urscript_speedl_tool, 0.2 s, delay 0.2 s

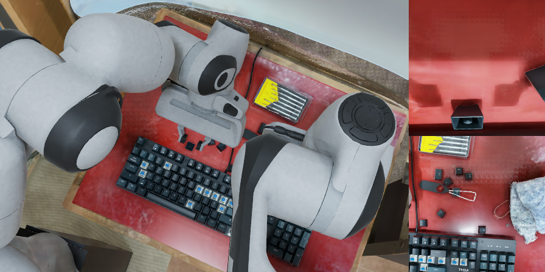R 185 863 165, -2 100 0, 94 2 -34, 78. L -29 1127 267, -31 67 -68, 91 -1 -41, 29. Camera 1166, 0 97 24, 100 0 0

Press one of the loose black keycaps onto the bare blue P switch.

speedl(in_tool([0.000, 0.000, 0.000, 0.00, 0.00, 0.00]), a=5) # right
rq_move(0) # right
speedl(in_tool([-0.003, -0.009, 0.002, -0.05, -0.01, -0.03]), a=5) # left
rq_move(156) # left
